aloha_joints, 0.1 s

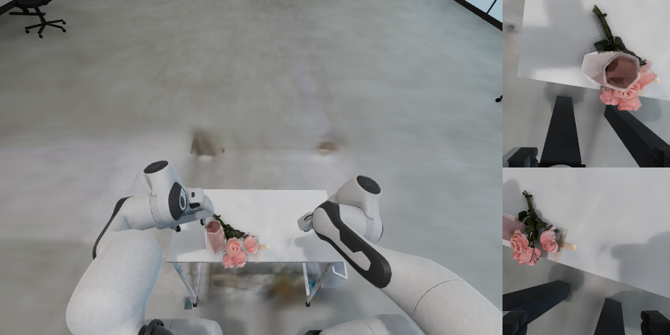R joints 11 -37 -7 -159 13 125 27, 340 -184 332, 4 26 -96, 28 -93 -24, 78. L joints 1 -28 6 -151 -8 113 44, 346 265 323, -15 -20 -97, 20 -96 17, 78. Camera -62 66 1134, 64 -2 -77, 0 -100 2
[0.014, -0.481, 0.109, -2.627, -0.147, 1.975, 0.776, 1.00, 0.193, -0.647, -0.117, -2.780, 0.234, 2.190, 0.479, 1.00]

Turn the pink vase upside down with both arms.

[0.025, -0.286, 0.177, -2.495, -0.257, 1.852, 0.762, 1.00, 0.348, -0.592, -0.226, -2.802, 0.416, 2.305, 0.232, 1.00]
